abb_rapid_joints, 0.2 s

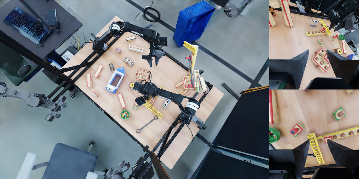R joints 13 105 77 -64 -3 28, -73 -146 89, -5 -6 -100, 96 -28 -3, 49. L joints 35 130 108 -53 52 42, 161 -19 132, -55 -57 -61, -83 39 39, 49. Camera -271 -193 1109, 18 16 -97, 65 -76 0
T_ROB_R: MoveAbsJ [13.3,105.1,76.5,-63.6,-3.2,27.6], vmax, fine, tool0;
T_ROB_R: g_MoveTo 49.2;
T_ROB_L: MoveAbsJ [34.7,129.7,108.0,-52.5,51.6,41.7], vmax, fine, tool0;
T_ROB_L: g_MoveTo 48.9;

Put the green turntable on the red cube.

T_ROB_R: MoveAbsJ [3.6,111.5,84.1,-67.4,-7.3,39.4], vmax, fine, tool0;
T_ROB_L: MoveAbsJ [39.8,128.8,106.8,-54.6,49.9,42.2], vmax, fine, tool0;
T_ROB_L: g_MoveTo 49.0;
